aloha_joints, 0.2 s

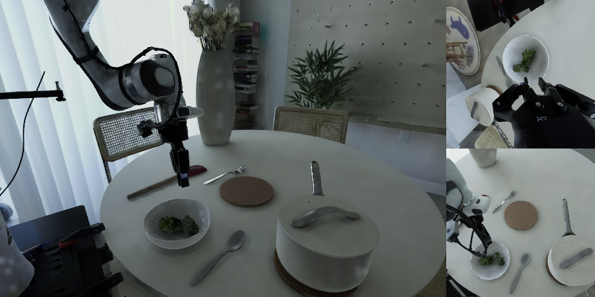R joints 16 4 -7 -142 -30 134 44, 434 6 125, -8 -37 -92, 19 91 -38, 34. Camera 173 -576 487, 52 76 -39, 82 -57 -1
[0.284, 0.074, -0.121, -2.481, -0.518, 2.346, 0.761, 0.39]

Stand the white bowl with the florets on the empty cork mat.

[0.376, 0.121, -0.045, -2.492, -0.581, 2.300, 0.928, 0.39]
